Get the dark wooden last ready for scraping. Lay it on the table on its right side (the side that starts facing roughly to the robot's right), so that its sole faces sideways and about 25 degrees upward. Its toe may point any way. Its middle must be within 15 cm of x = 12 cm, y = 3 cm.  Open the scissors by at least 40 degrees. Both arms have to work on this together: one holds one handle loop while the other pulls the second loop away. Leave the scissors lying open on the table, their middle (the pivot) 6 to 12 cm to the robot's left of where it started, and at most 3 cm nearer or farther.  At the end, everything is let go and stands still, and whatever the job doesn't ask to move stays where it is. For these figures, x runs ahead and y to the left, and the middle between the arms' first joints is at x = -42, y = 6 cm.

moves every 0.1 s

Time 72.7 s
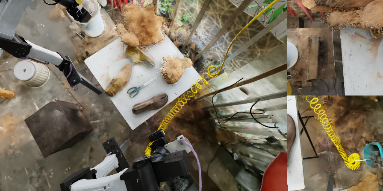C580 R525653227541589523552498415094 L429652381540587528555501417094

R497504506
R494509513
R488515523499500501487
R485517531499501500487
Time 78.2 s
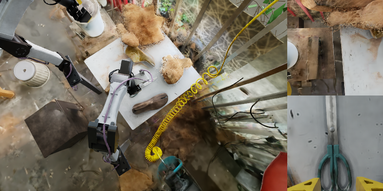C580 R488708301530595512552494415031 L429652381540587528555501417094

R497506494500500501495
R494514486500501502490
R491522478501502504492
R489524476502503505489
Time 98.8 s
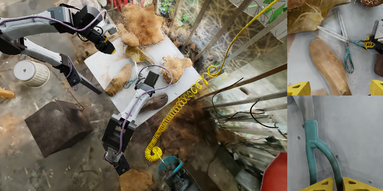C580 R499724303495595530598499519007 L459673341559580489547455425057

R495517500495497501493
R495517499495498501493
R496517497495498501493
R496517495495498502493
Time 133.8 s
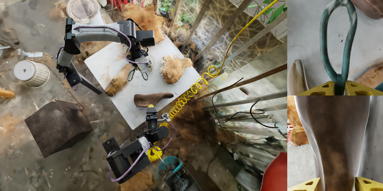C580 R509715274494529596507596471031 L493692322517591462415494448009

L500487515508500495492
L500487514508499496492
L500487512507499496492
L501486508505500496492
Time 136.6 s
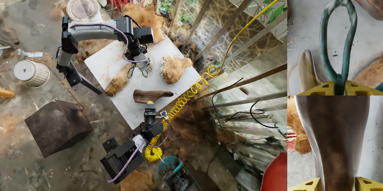C580 R507713280503531595499595469031 L493689326520593468415501447009

R522489517501534501490
R526487518502537499490
R527485518503538497490
R528484519503539496490
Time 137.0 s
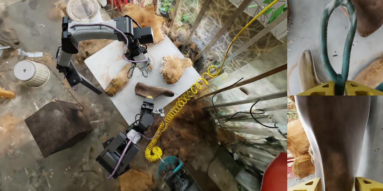C580 R507714287524535590490594466031 L493689326520593468415501447009

R530484519504540495490
R532486520504541495490
R533489519504542495490
R534493516503542495490
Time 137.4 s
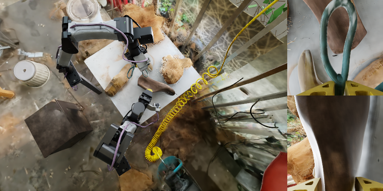C580 R508714298546535581484594469031 L493689326520593468415500447009

R535496513503542495490
R532495502502535495490
R530496497502530495490
R528499494501527496490
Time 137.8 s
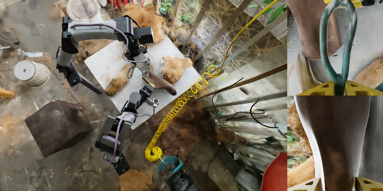C580 R513715304563534570480594472031 L493689326520593468415500447009

R524498494502523496490
R521501493501519496490
R519504490501515497490
R518504490500514497490
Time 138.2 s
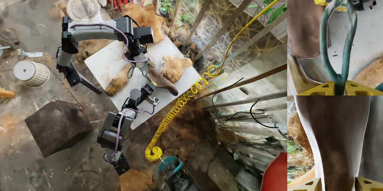C580 R516715307569532565480595475031 L493689326520593468415500447009

R517505490500513497490
R513506489499512499509
R512507488498511500500
R511509487496511502514
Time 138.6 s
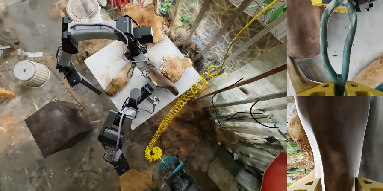C580 R516715307570530565480595477033 L493689326520593468415500447009

R511510487495511503500
R510514486492510504496
R509519483489510505492
R508520482489509506500
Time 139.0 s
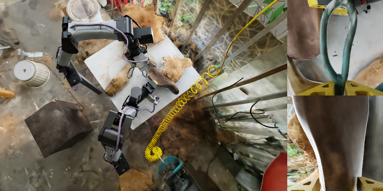C580 R517715309569532564477595477034 L493689326520593468415500447009

R508519482488509506500
R508517482489509506500
R509515482489509505500
R509512482491509503500
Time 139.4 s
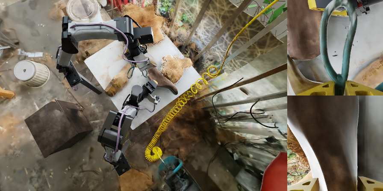C580 R517717309568538563473593474035 L493689326520593468415500447009

R509512481491509502500
R509512480492509502500
R509512480492509501500
R509512480492509501500
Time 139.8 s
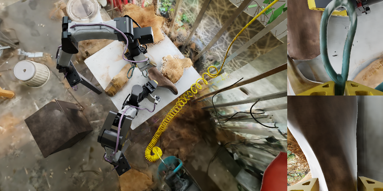C580 R517717309568539562471592474035 L493689326520593468415500447009

R508512481492508501500
R508511482492508500500
R507509484493507500500
R505508488495505499500
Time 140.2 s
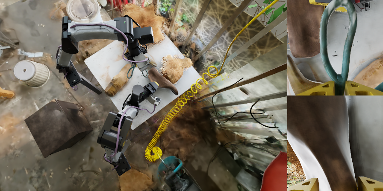C580 R518719306570542557470591471036 L493689326520593468415500447009

R502506492496503500500
R501505494497502500500
R500505496
R499504498
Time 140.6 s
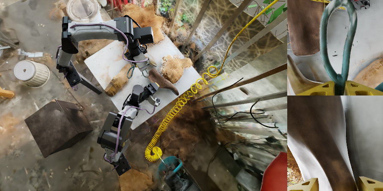C580 R519719305572542555469590470036 L493689326520593468415500447009

R499503499
R499503499
R498503499
R498503499
R499503499
R499503500
R499502500
R499502500
R499502500
R499502500
R499502500
R499502500
R499502500
R499502500
R499502500
hold
R499501501499499501505
R499501501499499502505
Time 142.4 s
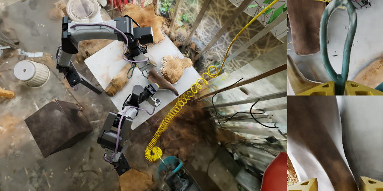C580 R519721303572545553468589468039 L493689326520593468415500447009

R501498503498499503511
R502491508500499504508
R502493507497499506512
R501494507496499508508
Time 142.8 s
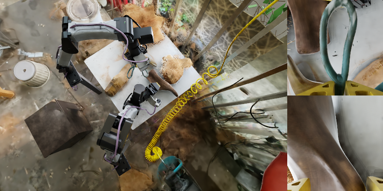C580 R520721303570550551464587465053 L493689326520593468415500447009

R499496505496499508509
R497497504496499508505
R494498502496499508506
R492498502496498508500
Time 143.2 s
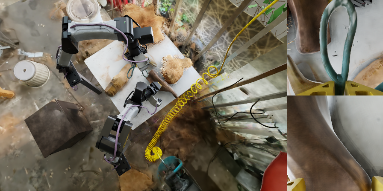C580 R519721303566557548458582461062 L493689326520593468415500447009

R488498499496498507500
R484498496497498507500
R480495494497499506500
R477491492498499505500
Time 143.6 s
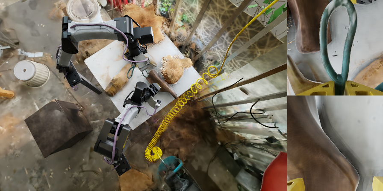C580 R517721299563564544452576457063 L493689326520593468415500447009

R472483490500499504500
R469476490501498503500
R474476492
R481478494
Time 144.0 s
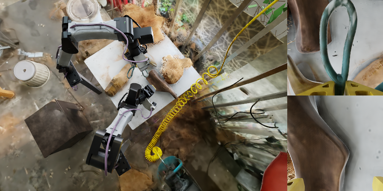C580 R509715296559566545450575456063 L493689326520593468415500447009

R488488497
R493495498
R495497501
R496496502
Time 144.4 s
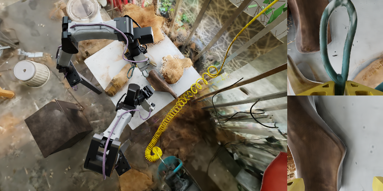C580 R507714294559568544449574455063 L493689326520593468415500447009

R497494504
R497494504
R498494504
R499495503
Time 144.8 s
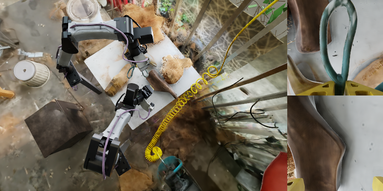C580 R506714294559567544450574455063 L493689326520593468415500447009

R501495503
R501496503
R501496503
R500497503
R500497503
R500497503
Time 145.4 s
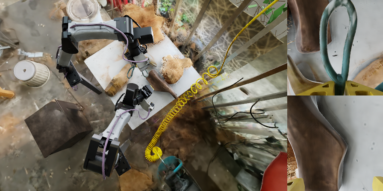C580 R507714294560567545450575456063 L493689326520593468415500447009

R500498502
R500498502
R501498501
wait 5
R498497501501498499500
R495495501503497498500
R488490500506493495496
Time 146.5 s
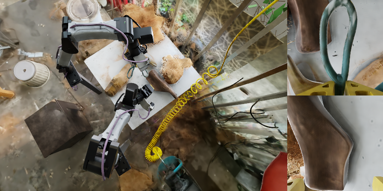C580 R506711296561564548452577459062 L493689326520593468415500447009

R482488498508488492500
R476487496510485490493
R475484498512483489495
R474480502514481488493
